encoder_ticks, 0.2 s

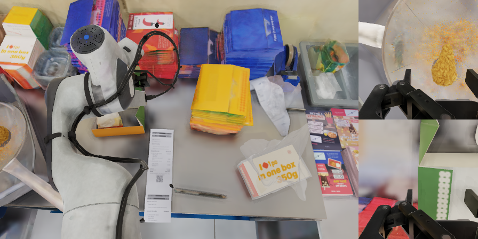R joints -84 -79 103 -87 71 116 6, 560 173 81, 26 -6 -96, -10 99 -9, 76. L joints -23 10 55 -130 4 121 44, 374 578 148, -31 2 -95, 24 97 -6, 78. Camera 152 3 753, 41 1 -91, 4 -100 1
1089,1152,3216,1055,2860,3372,2112,76,1786,2157,2672,575,2090,3422,2543,78

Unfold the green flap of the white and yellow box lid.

1090,1157,3218,1049,2859,3374,2109,76,1785,2191,2670,598,2107,3426,2533,77
